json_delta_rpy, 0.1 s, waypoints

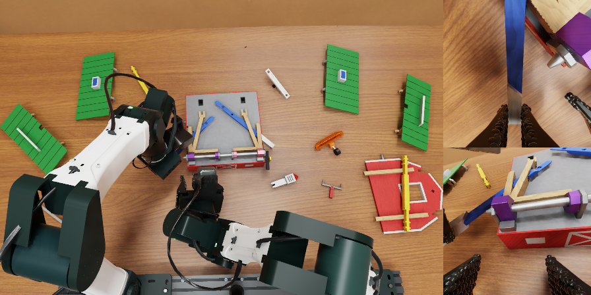R 258 98 45, 87 19 -46, 9 -97 -23, 60. L 290 182 61, -3 2 -100, -68 -73 1, 11. Camera 67 33 789, 35 0 -94, -2 -100 0

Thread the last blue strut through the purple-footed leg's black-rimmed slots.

{"right": {"position": {"x": -0.5, "y": 0.0, "z": -0.2}, "rotation": {"roll": -0.2, "pitch": 0.3, "yaw": 0.3}}, "left": {"position": {"x": 36.8, "y": -34.5, "z": 1.0}, "rotation": {"roll": -0.7, "pitch": 0.1, "yaw": -0.1}, "grip": 0.00}}
